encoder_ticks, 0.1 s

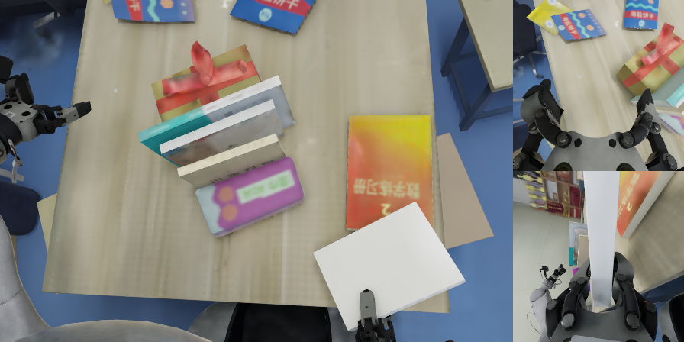R joints -131 -34 45 -116 -9 -23 -61, 163 -205 123, 96 17 -21, -15 -28 -95, 24. L joints 83 -85 -116 -117 60 -34 -70, 459 338 236, 78 -24 -58, -28 -96 2, 121. Camera 191 -176 842, 22 23 -95, 9 -97 -21
556,1662,2562,729,1949,1783,1352,24,2990,1082,722,722,2731,1661,1254,121

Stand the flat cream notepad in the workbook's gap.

557,1699,2572,716,1952,1789,1366,0,2990,1082,722,722,2731,1661,1254,121
